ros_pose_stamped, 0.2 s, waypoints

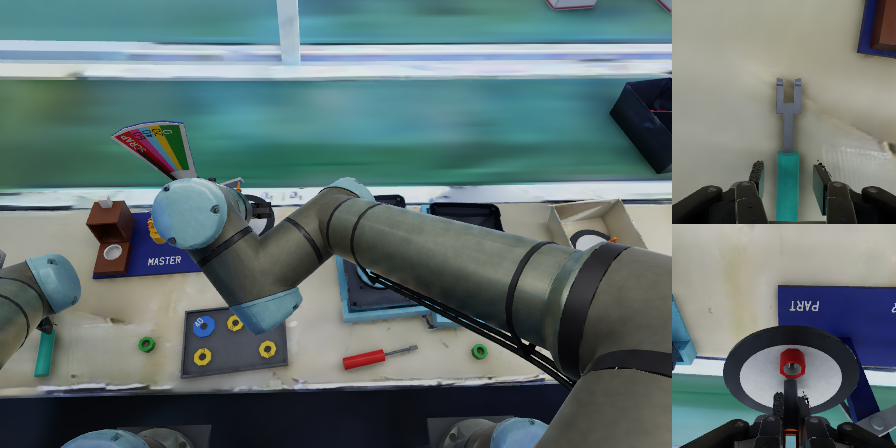R 413 144 187, 56 3 -83, -6 100 0, 13. L 242 525 53, 0 0 -100, 19 -98 0, 43. Camera 4 1 799, 53 -5 -85, -3 -100 4
right_pose: {position: {x: 0.4131, y: 0.1439, z: 0.1872}, orientation: {x: -0.029, y: 0.956, z: 0.007, w: 0.293}}
right_gripper: {position: 0.0131}
left_pose: {position: {x: 0.2415, y: 0.5252, z: 0.0530}, orientation: {x: 0.995, y: 0.095, z: -0.001, w: 0.002}}
left_gripper: {position: 0.0427}

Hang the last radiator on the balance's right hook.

right_pose: {position: {x: 0.4210, y: 0.1445, z: 0.1879}, orientation: {x: -0.033, y: 0.955, z: 0.009, w: 0.294}}
right_gripper: {position: 0.0003}
left_pose: {position: {x: 0.2413, y: 0.5251, z: 0.0530}, orientation: {x: 0.995, y: 0.095, z: -0.001, w: 0.002}}
left_gripper: {position: 0.0420}
